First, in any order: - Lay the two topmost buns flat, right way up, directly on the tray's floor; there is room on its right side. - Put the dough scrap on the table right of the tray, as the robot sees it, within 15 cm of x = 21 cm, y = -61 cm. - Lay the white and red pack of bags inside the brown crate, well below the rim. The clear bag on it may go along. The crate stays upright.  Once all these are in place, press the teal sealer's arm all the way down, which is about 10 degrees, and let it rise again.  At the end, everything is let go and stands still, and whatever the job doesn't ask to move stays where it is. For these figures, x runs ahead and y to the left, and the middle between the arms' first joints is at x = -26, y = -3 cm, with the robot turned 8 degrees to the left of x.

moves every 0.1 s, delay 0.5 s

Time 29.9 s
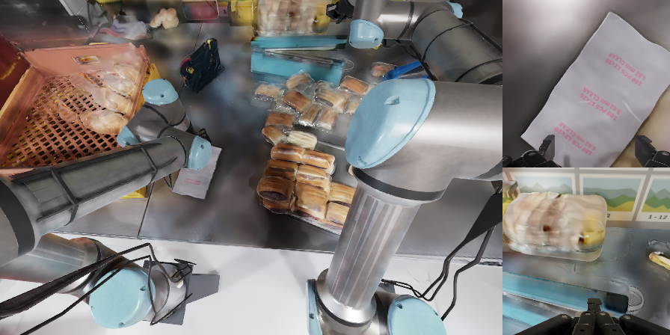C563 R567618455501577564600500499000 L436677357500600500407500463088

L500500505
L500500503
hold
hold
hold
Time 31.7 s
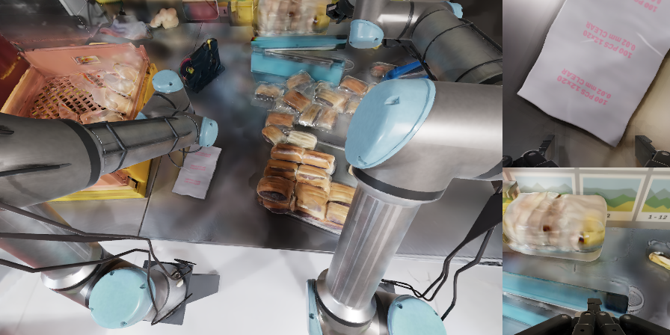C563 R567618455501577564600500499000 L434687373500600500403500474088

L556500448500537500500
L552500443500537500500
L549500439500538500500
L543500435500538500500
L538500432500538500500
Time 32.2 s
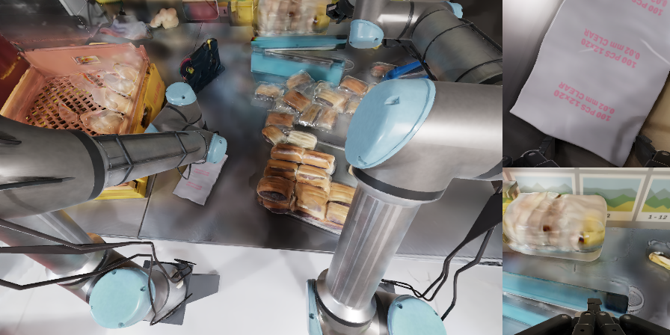C563 R567618455501577564600500499000 L445690364500600500400500495088

L532500429500538500500
L527499427500538500500
L520500425500538500500
L515500424500538500500
L508500423500538500500
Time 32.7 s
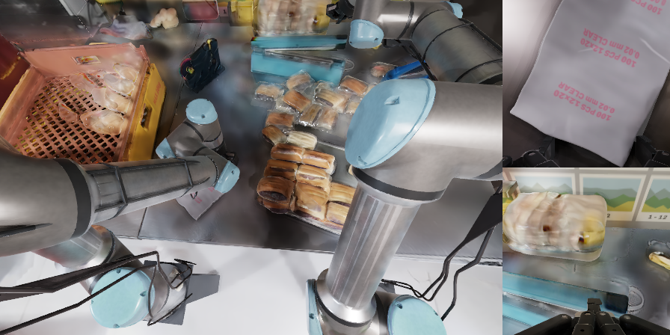C563 R567618455501577564600500499000 L461690347500600500406500533088

L503500423500538500500
L496500423500538500500
L490500423500538500500
L483501424500538500500
L477501425500538500500
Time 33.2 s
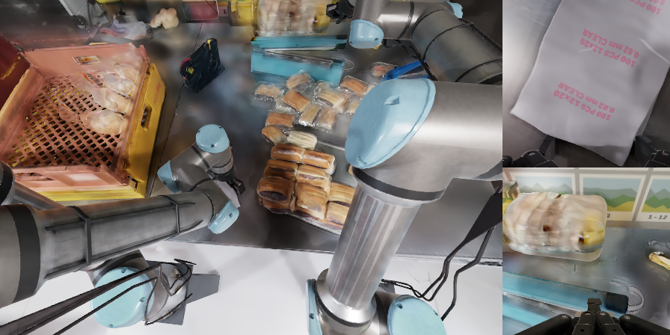C563 R567618455501577564600500499000 L469690325500600500426500567088

L475501433500535500500
L473501440500532500500
L479502458500523500500
L485502473500515500500
L491502486500508500500
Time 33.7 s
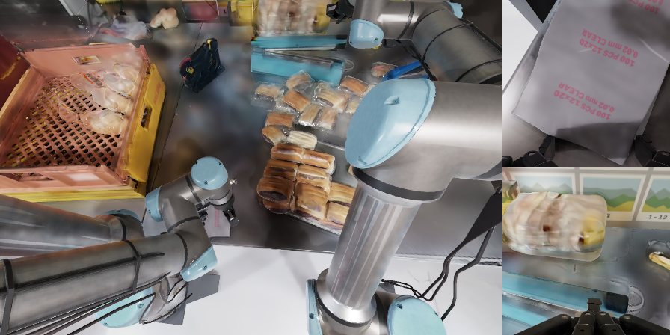C563 R567618455501577564600500499000 L469690304500600500454500589088

L495501493500504500500
L497501497
L498501498
hold
hold
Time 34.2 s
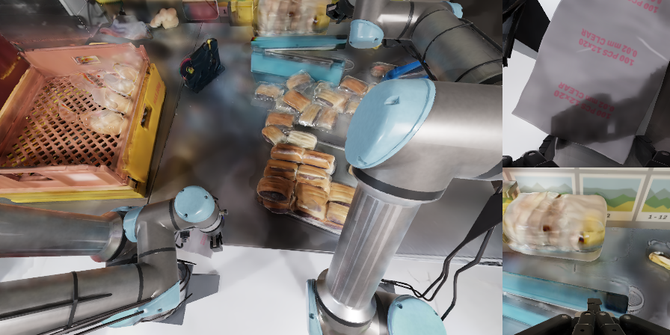C563 R567618455501577564600500499000 L463690286500600500485500599088

hold
hold
hold
L504486501502496502500
L508473502504492503500
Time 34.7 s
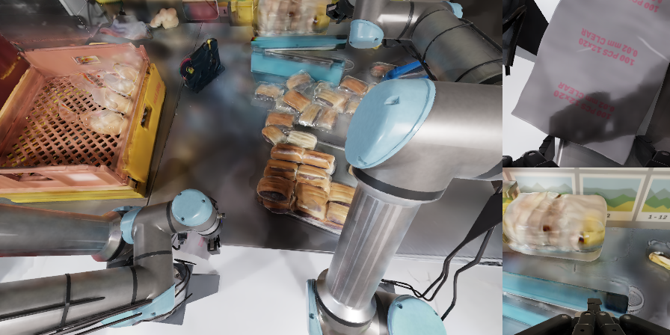C563 R567618455501577564600500499000 L462690285500600500488500599088

L505464495510478510495
L503468494510478510495
L498466486516465516495
L492472478521455520488
L489477471526445525491
L486481466530438528487
L484485462532433531487
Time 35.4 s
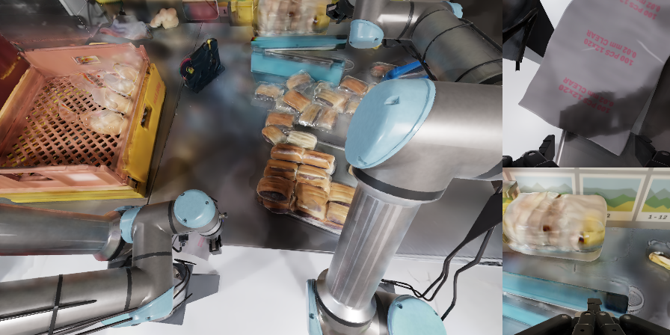C563 R567618455501577564600500498000 L462686284496600503481496598088

L484494461534431532485
L485502461534430533489
L487523471530440529491
L490542481525451525495
L481544492519468526500
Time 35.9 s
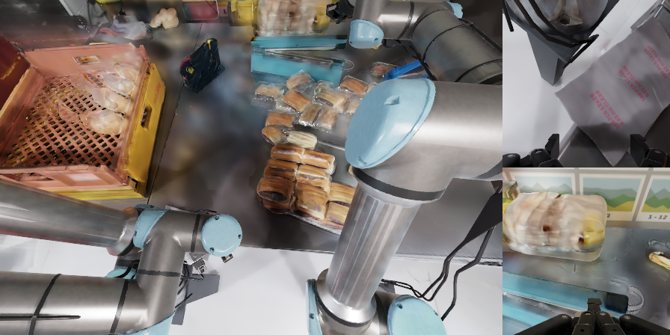C563 R567618455501577564600500498000 L460678278470595514444471578077

L472540500513481527500
L467528503508489523500
L466517504504495517500
L474509503502498511460
L482504502500499506460
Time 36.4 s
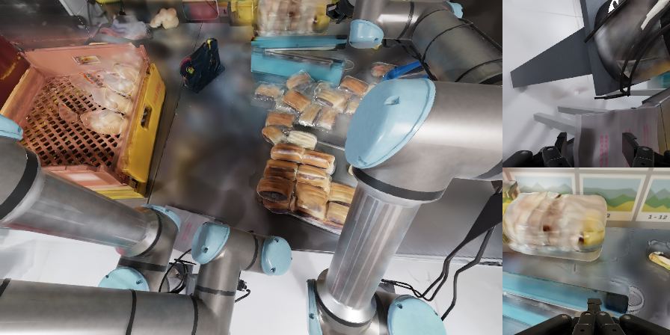C563 R567618455501577564600500498000 L456682268434575508427434518064

L490502501499500503460
L495501501
L498500500499500500460
L499500500500500500460
L500500500500500500463
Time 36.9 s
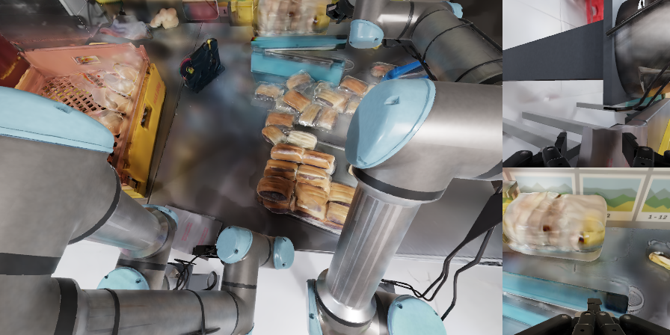C563 R567618455501577564600500498000 L447690269419559505441419504064

L501500500500500500463
L501500500500500500463
hold
L502488502
L502475505
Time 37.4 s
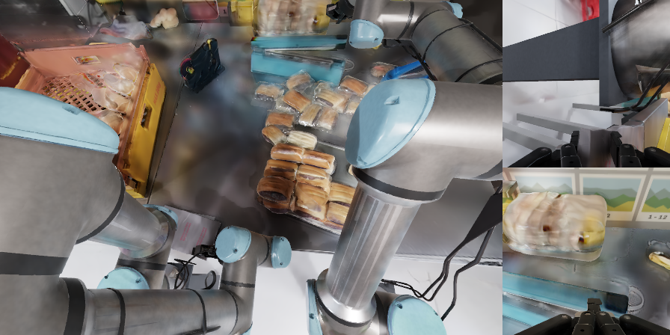C563 R567618455501577564600500498000 L445690269418557505443418504037

L504459512
L506447518500500499465
L508438529500500499468
L510433537500500499472
L511429546500500499476
L511426552500500499480
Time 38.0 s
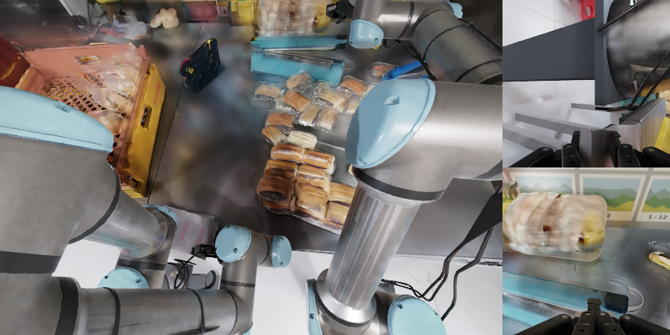C563 R567618455501577564600500498000 L445688269418557505443418504033

L511422558500500500484
L510418562500500500488
L508413564500500500493
L506409565500500500493
L502404562500499500493
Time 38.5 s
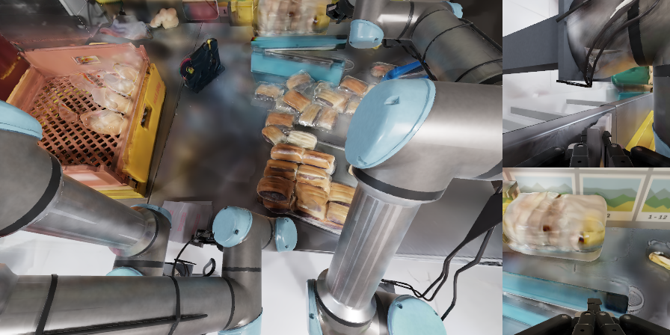C563 R567618455501577564600500498000 L447670278418557504443418504014

L499399559
L494394553501498500493
L491390548501497500493
L483389544501496500493
L476389542500496499493
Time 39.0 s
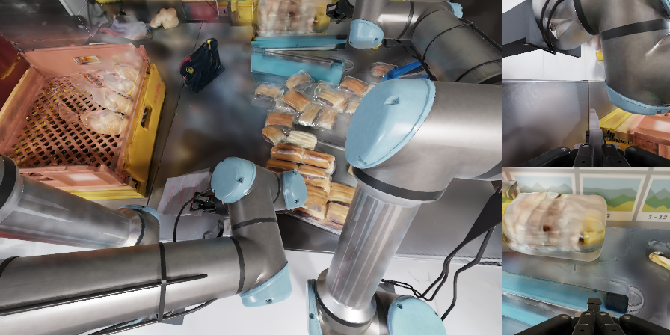C563 R567618455501577564600500498000 L450646296418557504443418504007

L456401540500495499493
L438412538500495499493
L417435533500494500493
L402455529501494500493
L391473525501494500493
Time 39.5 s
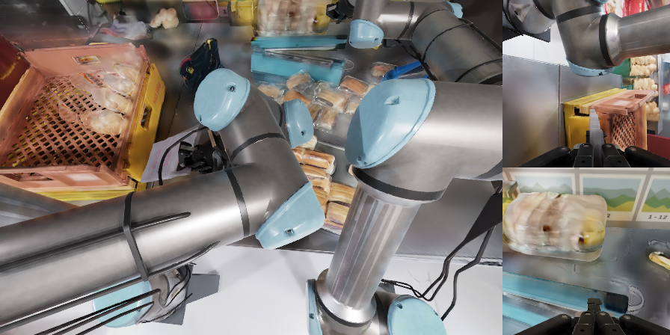C563 R567618455501577564600500498000 L449614312418557503443418503007

L386485521501494500493
L382492519500494500493
L381496518500494500493
L380498517500494500493
L380498517500494500493
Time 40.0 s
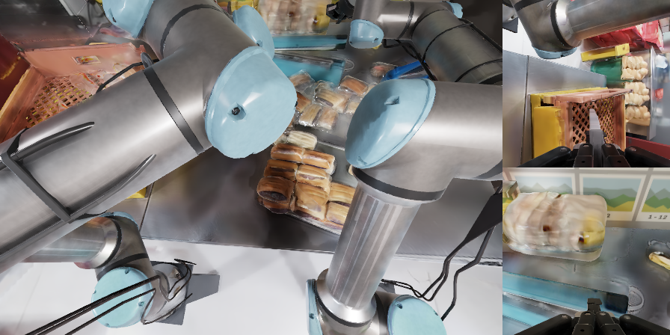C563 R567618455501577564600500498000 L429591323418557498443418500007

L380499517500493500493
L380498517501493501493
L379498516501493501493
L379498516500494501493
L380501516500494501494
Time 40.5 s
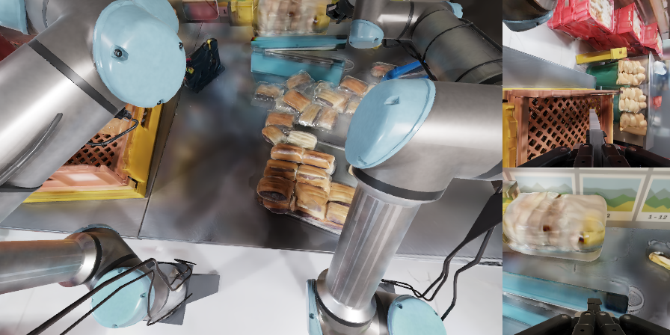C563 R567618455501577564600500498000 L394588330419558493443418496007

L381503516500494501494
L391518514500494501494
L402532513500495500494
L425550509500496500494
L446564506
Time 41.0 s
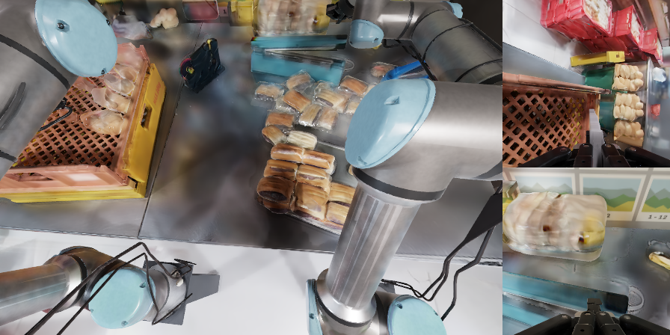C563 R567618455501577564600500498000 L358588335419558488443418491006

L467573503
L481577501
L490578500
L495578499
L501569499
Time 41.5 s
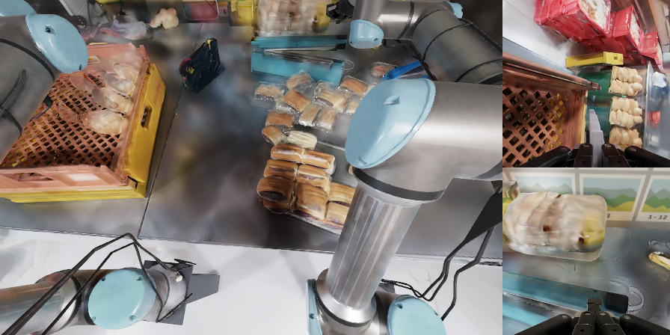C563 R567618455501577564600500498000 L330593339420558484444418489006

L504560500
L510552501
L514546503
L516543503
L517543502500500500493
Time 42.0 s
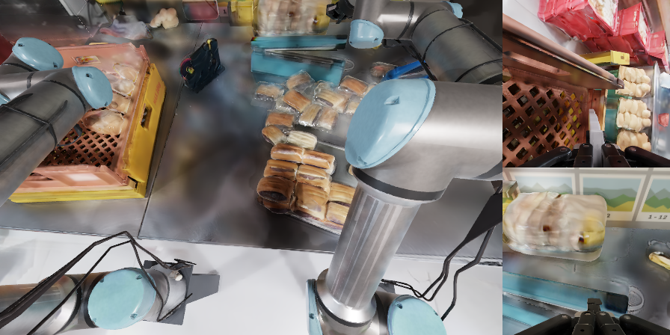C563 R567618455501577564600500498000 L321618340420558483444418488006

L516543502500500500490
L514542502500500500488
L510532501500500499485
L507522500500500499483
L504514500500500499481
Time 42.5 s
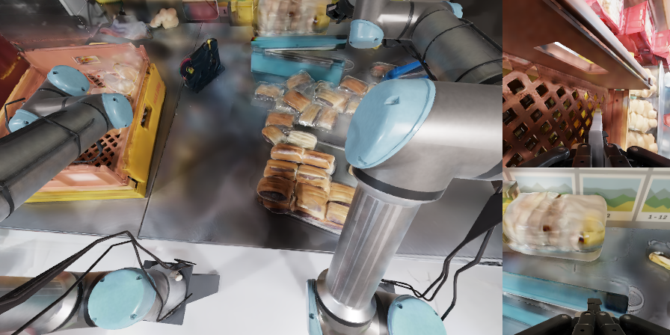C563 R567618455501577564600500498000 L323632341420557483444418488010

L503508500500500499480
L502505500500500499479
L502503500500500499479
L502503500
L502503500
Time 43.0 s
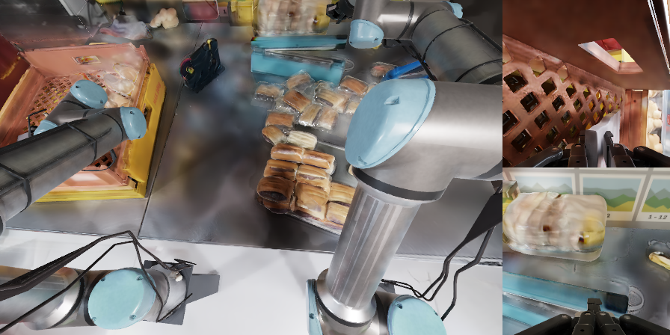C563 R567618455501577564600500498000 L327643341420557483444418488021

L504503500499500500523
L506504501499500500523
L515504502500499496523
L523504504501499493523
L531503506501499490522
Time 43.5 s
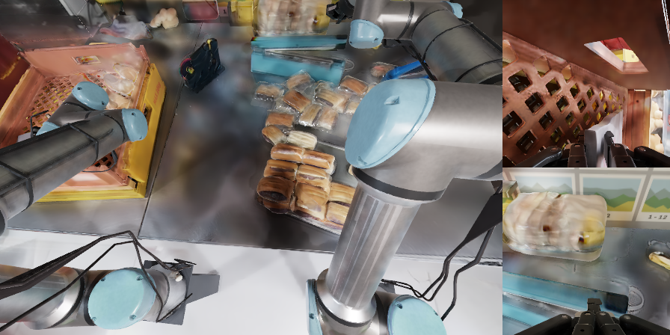C563 R567618455501577564600500498000 L327645341420557483444418487022

L535500508502500488508
L535484508502500488500
L533468508502500488500
L524444506502500492515
L516425505502500494515
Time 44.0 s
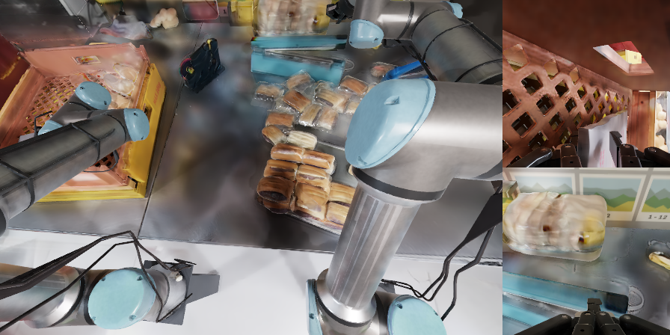C563 R567618455501577564600500498000 L330646341421559483442419488041

L509412503501500497533
L505404502501500498533
L502412501501500499536
L501422500500500500528
L501445500500500500520
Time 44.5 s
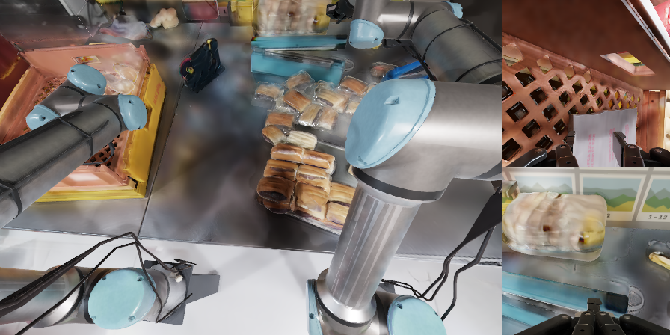C563 R567618455501577564600500498000 L340640344429568483433427486045

L500464499500500500509
L500480500500500500505
L500489500
L500494500
L500496500
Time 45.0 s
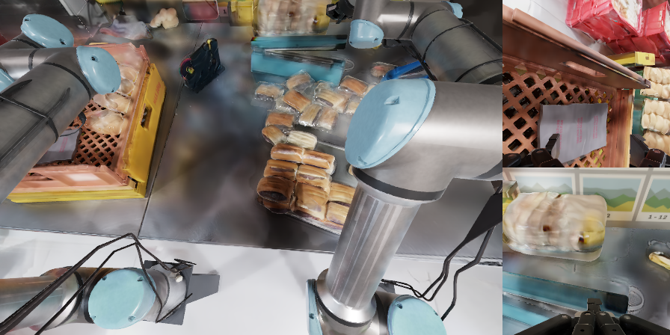C563 R567618455501577564600500498000 L341615344430570484432428486080

L500497500
hold
hold
hold
hold
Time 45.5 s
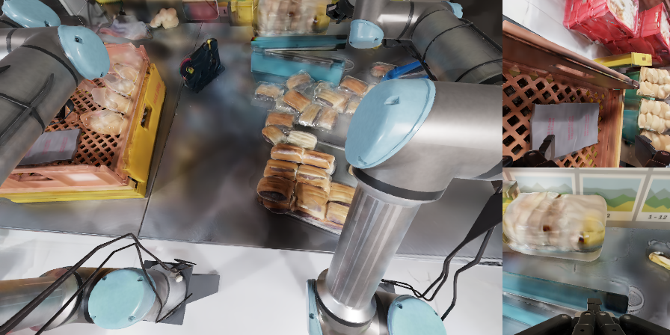C563 R567618455501577564600500498000 L341608344430570484432428486087

hold
R503509508499501500500
R507518516497503501500
R512532528495505501500
R516543537493507501500
R517550536493507501500
R516554532493507500500
R513554522495505500500
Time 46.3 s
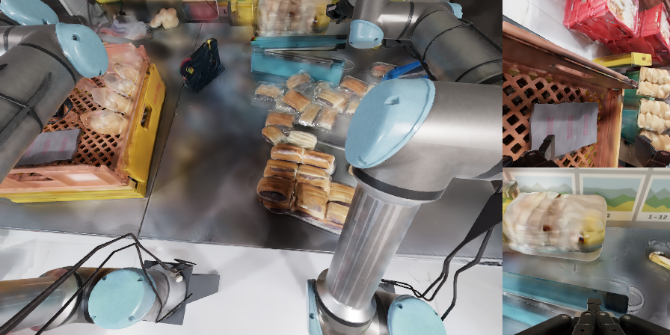C563 R567619455501577564600500498000 L341607344430570484432428486087

R510552513497503500500
R508550506
R507549503
R507545500
R506542499
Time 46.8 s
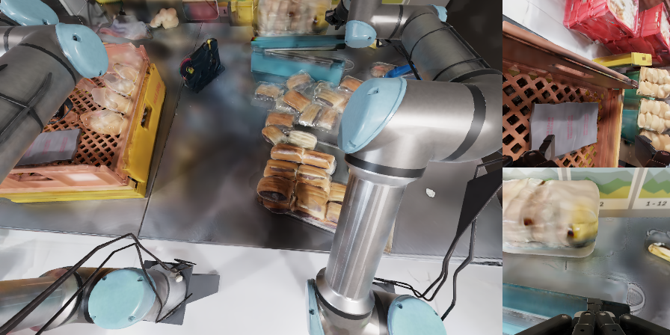C563 R571631465505581559600500492000 L341607344430570484432428486087

R505534498
R504528498
R503520499
R502514499
R501509499
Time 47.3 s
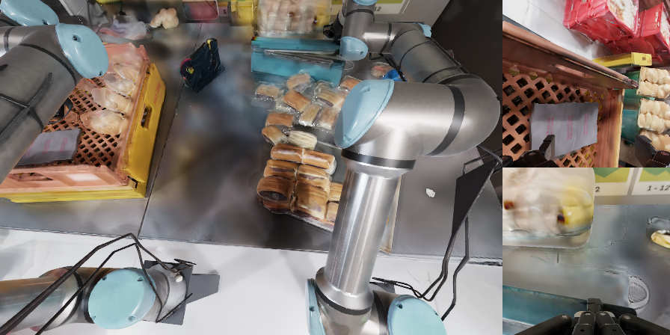C563 R574645467506582557600500490000 L341607344430570484432428486087

R501505500
R500505499
R500505499
R500505499
R500505499
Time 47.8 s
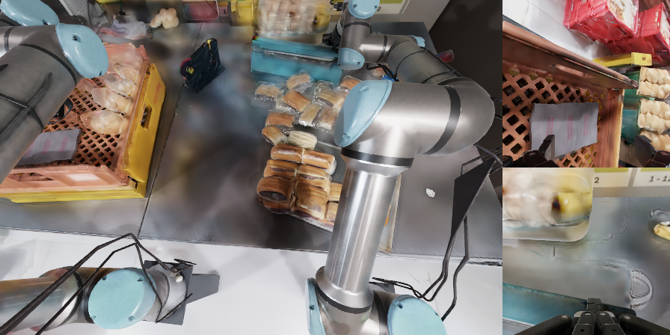C563 R575652467506582557600500490000 L341607344430570484432428486087

R499494499
R498484500
R496472500
R495461501
R493451502
R493448502
R492444495500500500540
R490441488500500500540
R490443482500500500540
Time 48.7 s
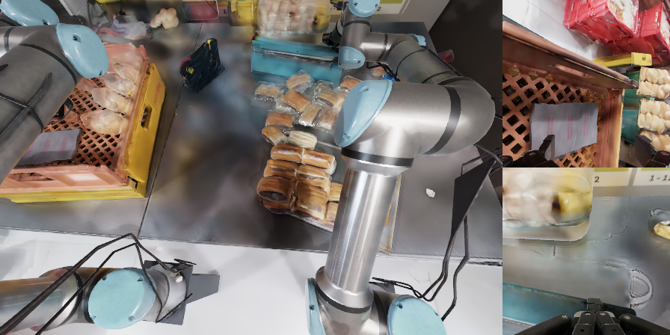C563 R575651467506582557600500490000 L341607344430570484432428486087

R490447478501500500540
R493460482501500500540
R495474486500500500540
R497485492500500500540
R498491495500500500540
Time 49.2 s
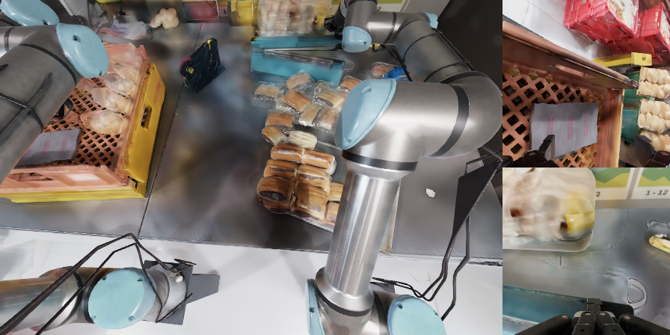C563 R572636466506582556600500490003 L341607344430570484432428486087

R499495497500500500540
R499496498500500500534
R499497499500500500520
R499498500500500500510
R500499500500500500506
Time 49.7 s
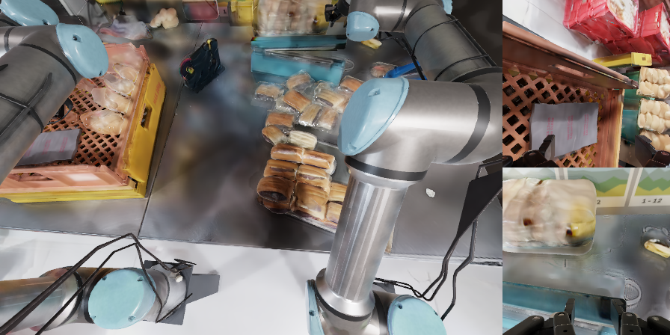C563 R571626461505582557600500490048 L341607344430570484432428486087

hold
hold
hold
hold
hold
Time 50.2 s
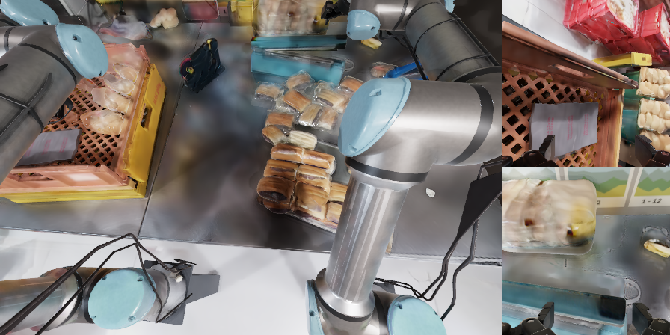C563 R570625461505582557600500490086 L341607344430570484432428486087

hold
hold
hold
hold
hold
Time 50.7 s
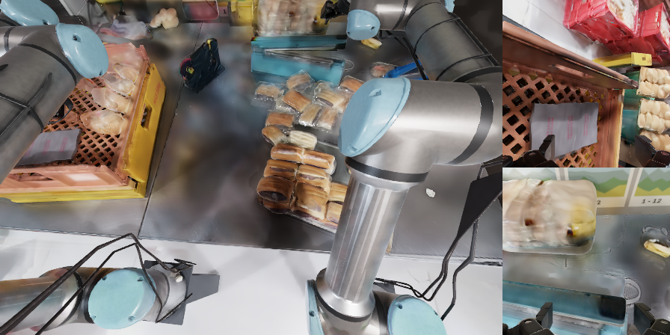C563 R570624461505582557600500490087 L341607344430570484432428486087

hold
hold
hold
hold
hold
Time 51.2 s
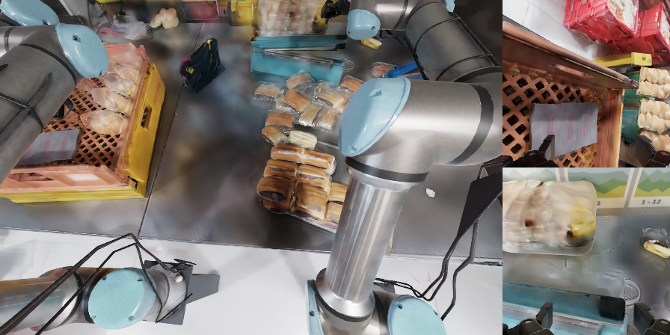C563 R570624461506582557600500490087 L341607344430570484432428486087

done
